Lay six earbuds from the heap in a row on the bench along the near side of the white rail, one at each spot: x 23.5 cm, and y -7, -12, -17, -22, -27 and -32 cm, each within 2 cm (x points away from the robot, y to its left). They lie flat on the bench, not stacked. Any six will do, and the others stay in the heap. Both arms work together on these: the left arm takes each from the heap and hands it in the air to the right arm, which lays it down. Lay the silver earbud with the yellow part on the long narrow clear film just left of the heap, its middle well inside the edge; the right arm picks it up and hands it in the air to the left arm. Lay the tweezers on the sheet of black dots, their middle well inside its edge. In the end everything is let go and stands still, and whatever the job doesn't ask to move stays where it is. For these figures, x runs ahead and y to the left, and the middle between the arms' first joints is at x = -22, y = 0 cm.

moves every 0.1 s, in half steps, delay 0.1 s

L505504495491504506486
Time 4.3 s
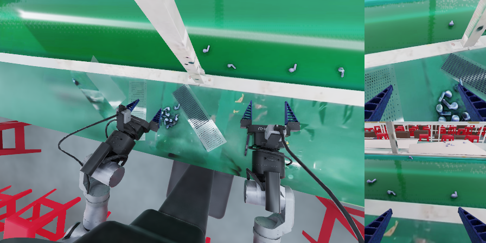C603 R539648264506524597600498494104e529612131 L431650264530556577593499464103e392609149

L512508489480508513486
L527510482463516525492e468526604
L537516473448524534500e469530663
L543512474441530540500
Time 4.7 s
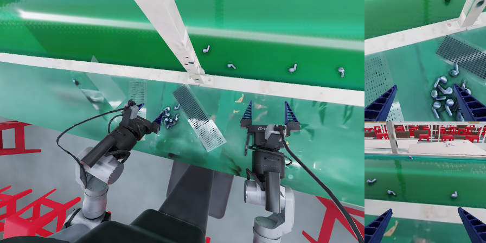C603 R539648264506524597600498494104e529612131 L435655259525580555589503454090e391612168

L545516471437530541500
L543516474439530538500e496448728
L541516474444528535500e469394735
L502514489464518533500
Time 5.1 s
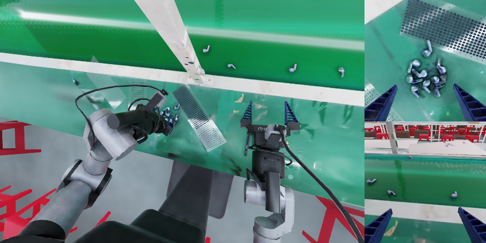C603 R539648264506524597600498494104e529612131 L444658251512598513578499438090e392610202

L502506502482510518500
L505506495491504506500
hold
Le497492507
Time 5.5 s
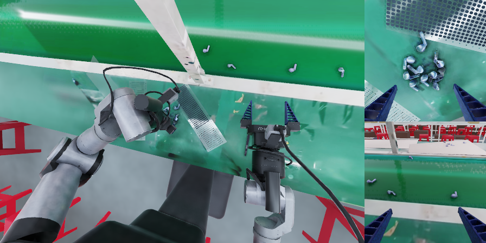C603 R539648264506524597600498494104e529612131 L445660250500600500574500432090e393600220

Le497492507
hold
hold
hold
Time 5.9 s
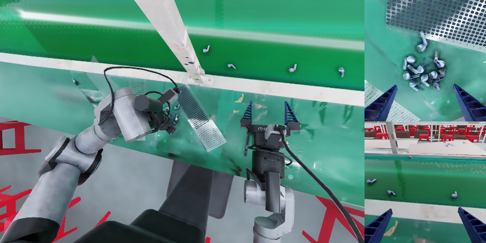C603 R539648264506524597600498494104e529612131 L444660250500600500574500433090e392600220

L493502495500484500460
L482504492500466500460
L466510485498442500460e465502483
L457512481498424500463e455500475
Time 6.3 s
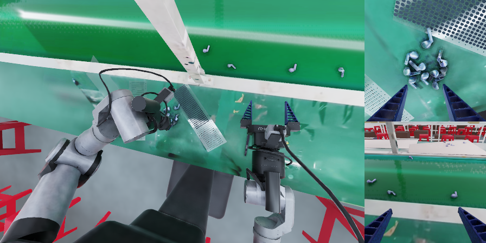C603 R539648264506524597600498494104e529612131 L441661249500600500589500454044e389601217

L452512480500428502476
L459512481500432500491
L475508487500458500500
L488504492500484500500e473482506
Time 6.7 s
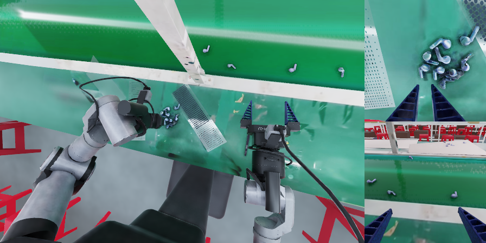C603 R539648264506524597600498494104e529612131 L434663246499600500600501496021e383602212

Le477478515
L497500503
hold
hold
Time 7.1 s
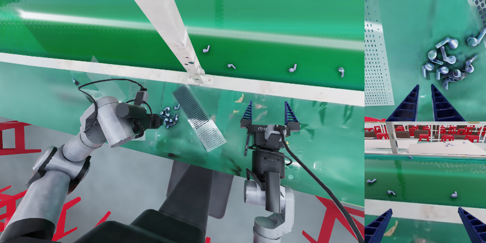C603 R539648264506524597600498494104e529612131 L433663245500600500600500501021e380600213

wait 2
L500506500
L500510500500498500500
L500510498e487482513
L500512498498496500500e482476518
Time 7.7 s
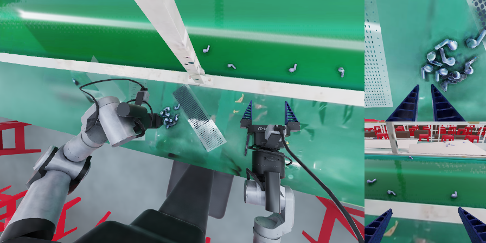C603 R539648264506524597600498494104e529612131 L434664245500600500600500502021e380599213

L495512503
L496512501
L496512501
L498514498e487480513
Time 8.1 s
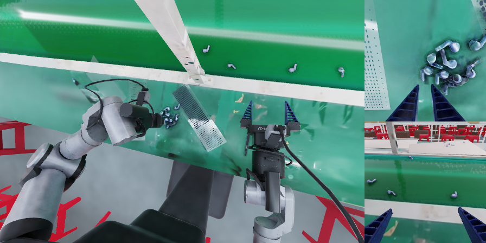C603 R539648264506524597600498494104e529612131 L433666246500600500600500503021e378596216

L499512496e486476518
L495510503
L498512500
L498510500
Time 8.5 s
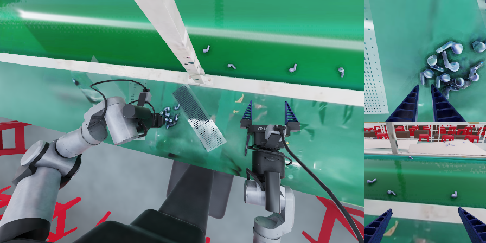C603 R539648264506524597600498494104e529612131 L433669245500600500600500503021e377594218

L500508498e494488508
L498508498e492484510
L496506501
L498504500
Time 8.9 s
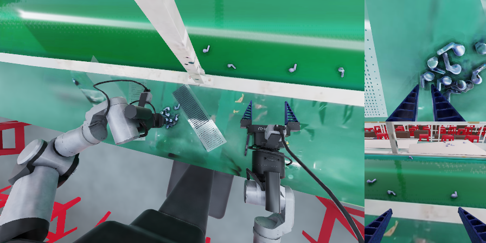C603 R539648264506524597600498494104e529612131 L433670245500600500600500503021e377593219

L498504500
L498504500
L500504500e495490507
L500504500e495488507
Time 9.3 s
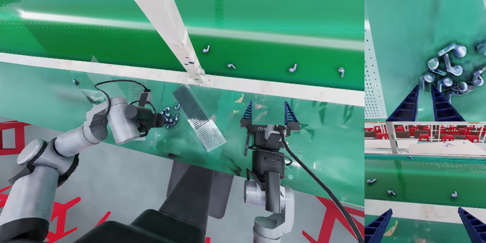C603 R539648264506524597600498494104e529612131 L433671245500600500600500503021e377593219

L497504503
L498504500
L498504498
L500500500
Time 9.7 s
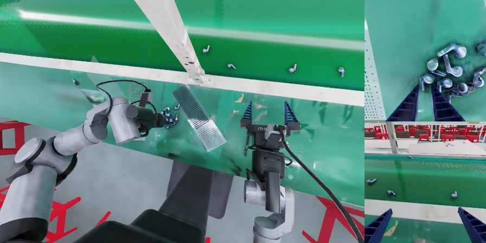C603 R539648264506524597600498494104e529612131 L433672245500600500600500503021e377592220

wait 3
R490500494493498504460 L500500500500500500479
R483498487486494509460 L500500500500500500479
R460492476472488521460 L500492500500500500490
R443492464459482528460 L500484500500500500490
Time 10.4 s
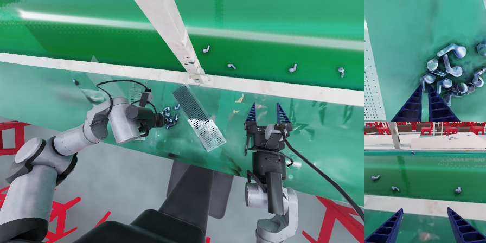C603 R536649262501534594600504497064e533611132 L433671245500600500600500503011e377591220

R425480457450476534469 L510464500500500500490
R417482451441472538485 L520448498
R417476451441472538500 L567444489502506483490e507484521
R421478450441472538500 L605448476504512470490e512492516
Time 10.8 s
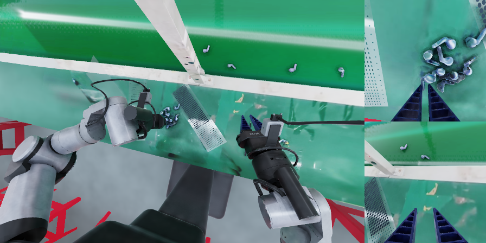C603 R517647249468568566593537507026e551606143 L440662243504600499600496502011e377590221

R421482450439472538500e549476608 L624460468506518454490
R425486451437474539500 L641470462506524437490
R435490457446478533500 L639476461504524436490
R445494463453482529500 L637476461504522436490
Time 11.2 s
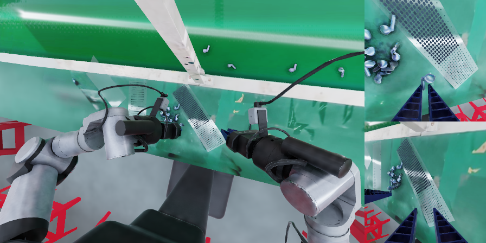C603 R501643238438574524577564501026e558602162 L469655236544590500589457485011e378594218

R462496476469488519500 L608480470502518446490e509546451
R479500488482494510500 L581486476501514457490e513540456
R490500494491498506500 L543494490501506475490
Re511490504 L512502497500500492490
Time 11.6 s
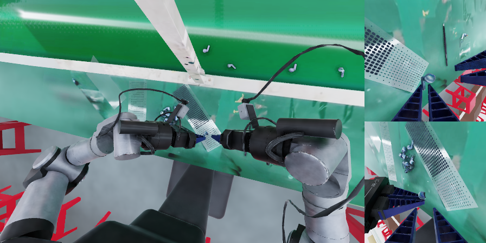C603 R495643234429570508570571495026e557601170 L487652231568573495570433475011e379600211

Re513490501 L502500502
hold
hold
hold
